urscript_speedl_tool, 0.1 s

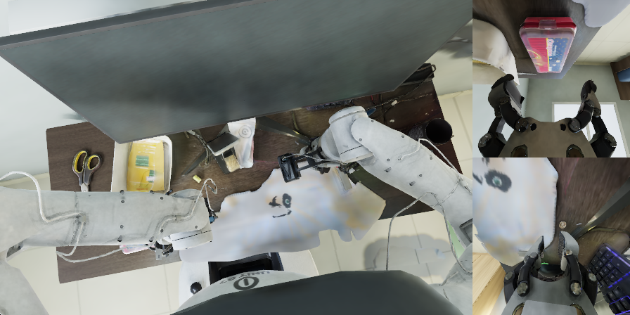R 209 838 157, -13 99 -4, -28 0 96, 27. L -207 797 -34, -47 88 -12, 26 1 -96, 115. Camera 902, 0 98 19, 100 0 0

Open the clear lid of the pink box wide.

speedl(in_tool([0.000, 0.000, 0.000, 0.00, 0.00, 0.00]), a=5) # right
rq_move(198) # right
speedl(in_tool([0.017, -0.012, -0.010, 0.06, -0.07, 0.12]), a=5) # left
rq_move(9) # left
